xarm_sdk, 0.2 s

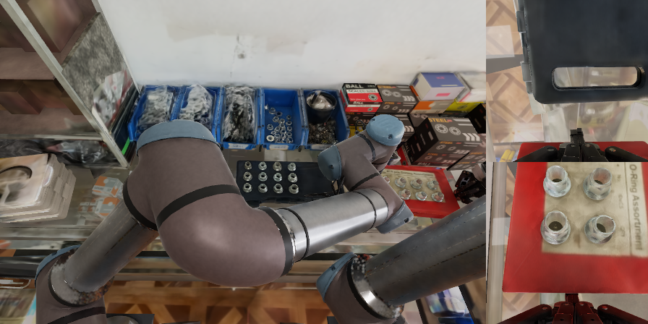R 409 -684 32, 1 20 -98, 100 -7 0, 0. L 435 -382 34, -2 -20 -98, 100 -7 0, 0. Camera 77 1 759, 54 0 -84, 1 -100 1
right.set_servo_cartesian([409.3, -684.5, 32.3, -180.0, -11.6, 85.9])
right.set_gripper_position(0)
left.set_servo_cartesian([435.1, -382.4, 34.2, -179.9, 11.6, 86.0])
left.set_gripper_position(0)

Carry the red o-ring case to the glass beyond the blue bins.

right.set_servo_cartesian([407.3, -680.4, 19.8, -179.8, -12.2, 86.0])
right.set_gripper_position(3)
left.set_servo_cartesian([433.1, -385.3, 22.4, -179.8, 11.9, 86.0])
